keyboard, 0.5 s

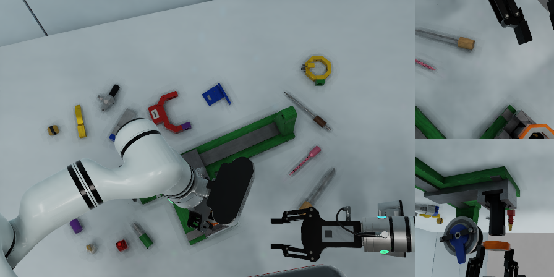R 122 896 84, -96 29 4, -3 4 -100, 35. L 6 929 127, 24 97 -9, -35 0 -94, 43. Camera 1063, 0 96 27, 100 0 0

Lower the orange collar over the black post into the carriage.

L> f5 x43
